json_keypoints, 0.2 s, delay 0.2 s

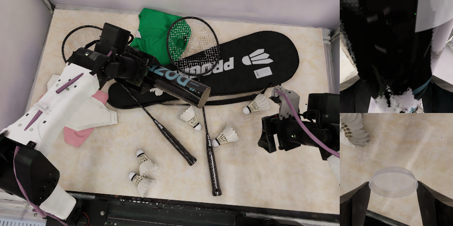R 278 -279 107, 26 25 -93, 40 -91 -14, 65. L 437 98 140, 36 -40 -84, 83 -26 48, 62. Camera 154 23 771, 25 2 -97, 10 -99 0
{"right": {"points": [246.6, -309.7, 218.7, 260.7, -240.8, 112.6, 294.6, -317.6, 101.1]}, "left": {"points": [393.2, 146.0, 241.0, 470.8, 86.9, 160.0, 402.3, 108.5, 120.2]}}

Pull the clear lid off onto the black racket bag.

{"right": {"points": [259.5, -332.3, 159.8, 249.5, -295.0, 39.6, 270.0, -370.8, 40.0]}, "left": {"points": [393.2, 146.0, 241.0, 453.7, 92.3, 150.0, 419.5, 103.1, 130.2]}}
